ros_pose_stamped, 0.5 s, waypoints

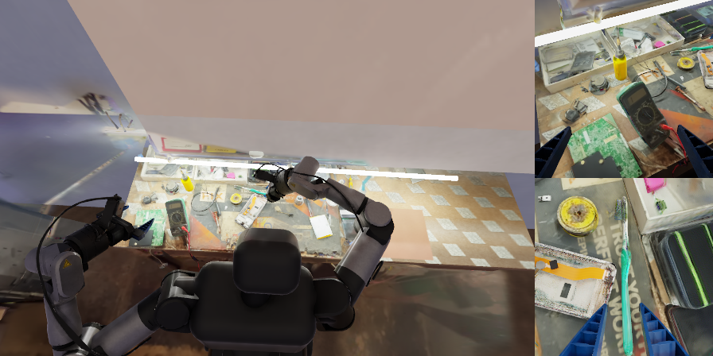R 443 -9 38, 17 48 -86, 97 -22 7, 32. L 245 409 226, 74 -31 -60, -39 -92 0, 101. Camera -83 -42 1116, 48 3 -88, 5 -100 0
right_pose: {position: {x: 0.4427, y: -0.0095, z: 0.0377}, orientation: {x: -0.748, y: -0.610, z: -0.225, w: 0.135}}
right_gripper: {position: 0.0323}
left_pose: {position: {x: 0.2452, y: 0.4088, z: 0.2256}, orientation: {x: 0.876, y: -0.177, z: 0.440, w: 0.087}}
left_gripper: {position: 0.1010}

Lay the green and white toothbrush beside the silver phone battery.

right_pose: {position: {x: 0.4462, y: -0.0123, z: 0.0121}, orientation: {x: -0.748, y: -0.610, z: -0.225, w: 0.135}}
right_gripper: {position: 0.0241}
